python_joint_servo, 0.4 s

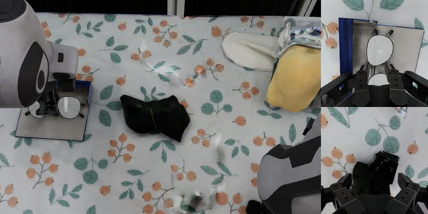R joints 16 3 -17 -168 4 164 -20, 301 -262 32, -11 0 -99, -49 -87 5, 85. L joints 5 23 -3 -135 3 159 42, 503 269 23, -1 0 -100, -100 -6 1, 30. Camera 79 10 847, 46 1 -89, 3 -100 0
right.servo_j([0.272, 0.058, -0.291, -2.925, 0.070, 2.866, -0.355])
right.gripper.move(0.085)
left.servo_j([0.091, 0.408, -0.046, -2.363, 0.046, 2.768, 0.728])
left.gripper.move(0.030)

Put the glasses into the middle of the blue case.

right.servo_j([0.271, 0.042, -0.295, -2.930, 0.060, 2.862, -0.341])
left.servo_j([0.091, 0.390, -0.046, -2.372, 0.046, 2.757, 0.729])
